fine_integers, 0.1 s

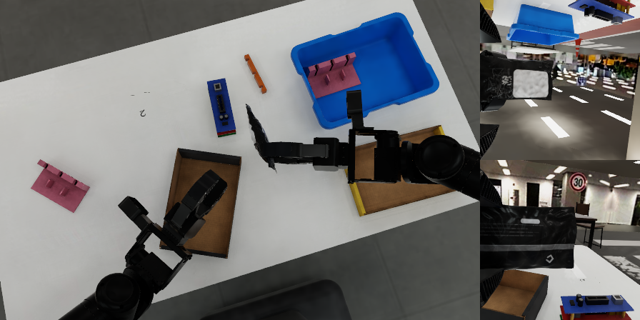R 400 -74 204, 36 90 -22, 3 -25 -97, 65. L 386 20 198, 56 -82 12, -1 14 99, 88. Camera 209 37 1024, 23 -7 -97, -29 -96 0
40023,-7433,20393,-17949,2338,-3614,6521,38584,1998,19764,13825,4859,4338,8843

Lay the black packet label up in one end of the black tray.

37777,-3078,20440,-16747,2730,-3206,5254,38519,1938,19763,13821,4867,4313,8832
